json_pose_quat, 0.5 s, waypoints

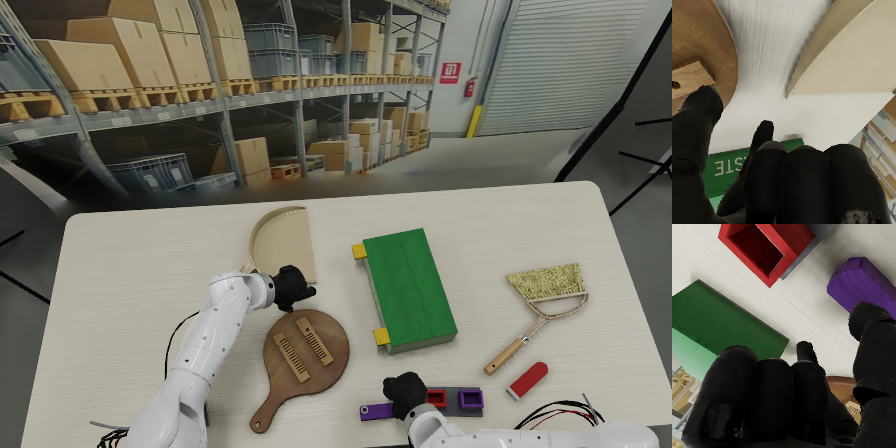R 314 -110 59, 5 22 -98, -99 -9 -7, 45, tips 3 -108 207, 10 -165 201, -3 -123 128, 10 -123 116, 29 -121 107. L 565 135 94, -15 -11 -98, 70 -71 -2, 45, tips -14 116 224, -10 169 207, -14 122 126, 0 125 114, 14 123 106. Camera 61 51 1369, 49 -2 -87, -7 -100 -1
{"right": {"position": [0.314, -0.110, 0.059], "rotation": [0.098, -0.737, 0.666, 0.053], "gripper": 0.045, "thumb": [0.003, -0.108, 0.207], "index": [0.010, -0.165, 0.201], "middle": [-0.003, -0.123, 0.128], "ring": [0.010, -0.123, 0.116], "little": [0.029, -0.121, 0.107]}, "left": {"position": [0.565, 0.135, 0.094], "rotation": [0.024, 0.920, 0.380, -0.090], "gripper": 0.045, "thumb": [-0.014, 0.116, 0.224], "index": [-0.010, 0.169, 0.207], "middle": [-0.014, 0.122, 0.126], "ring": [0.000, 0.125, 0.114], "little": [0.014, 0.123, 0.106]}}

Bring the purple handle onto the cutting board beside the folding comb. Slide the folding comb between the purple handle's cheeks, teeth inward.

{"right": {"position": [0.291, -0.113, 0.041], "rotation": [0.085, -0.713, 0.691, 0.088], "gripper": 0.048, "thumb": [0.004, -0.108, 0.207]}, "left": {"position": [0.516, 0.119, 0.055], "rotation": [0.008, 0.964, 0.242, -0.105], "gripper": 0.048}}
